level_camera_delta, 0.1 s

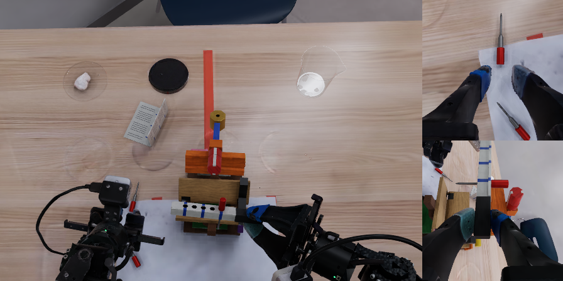R 55 629 105, -86 22 47, 12 -80 59, 15. L -151 783 138, 9 84 53, 99 0 -17, 21. Camera 814, 0 94 33, 100 0 0

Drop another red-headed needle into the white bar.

R500500500500500500485 L501505506500501499501
